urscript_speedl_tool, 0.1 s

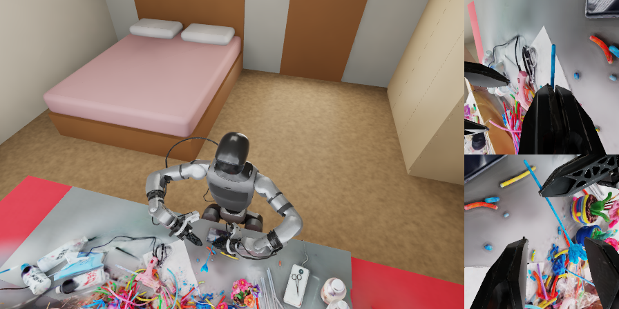R -134 986 481, 70 67 -27, 40 -67 -63, 45. L -72 1021 487, -75 58 31, 56 81 -16, 2. Camera 1141, 0 71 70, 100 0 0

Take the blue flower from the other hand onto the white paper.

speedl(in_tool([-0.052, 0.061, 0.050, 0.06, 0.10, -1.09]), a=5) # right
rq_move(111) # right
speedl(in_tool([0.000, 0.000, 0.000, 0.00, 0.00, 0.00]), a=5) # left
rq_move(255) # left
